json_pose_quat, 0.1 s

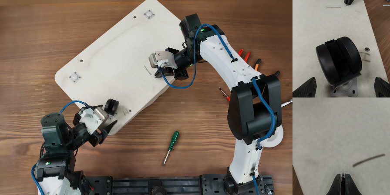R 360 -17 132, -16 69 -71, 97 24 1, 5. L 219 154 145, 62 -62 -47, -73 -68 -7, 64. Camera 33 26 909, 30 0 -95, -2 -100 -1
{"right": {"position": [0.360, -0.017, 0.132], "rotation": [0.296, -0.568, -0.729, -0.241], "gripper": 0.005}, "left": {"position": [0.219, 0.154, 0.145], "rotation": [0.177, 0.778, -0.361, 0.483], "gripper": 0.064}}

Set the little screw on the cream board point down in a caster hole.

{"right": {"gripper": 0.000}, "left": {"position": [0.218, 0.164, 0.177], "rotation": [0.129, 0.781, -0.344, 0.504], "gripper": 0.065}}
